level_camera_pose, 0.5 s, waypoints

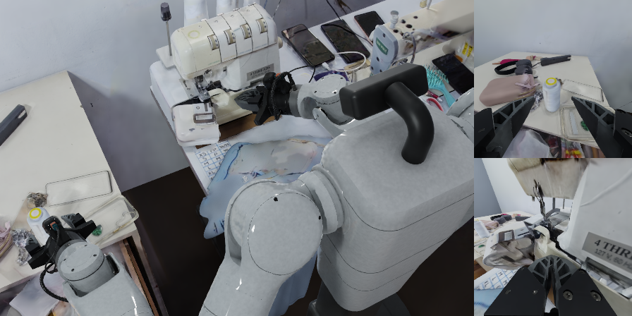R 8 1083 941, -83 41 39, 43 1 90, 0. L -406 1129 616, -55 49 67, 77 0 63, 66. Camera 1178, 0 81 58, 100 0 0
R502771485417541539543501590000 L398782404445549567577500563066

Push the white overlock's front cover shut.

R503770483417541539543500590000 L398782404445550567577500563067
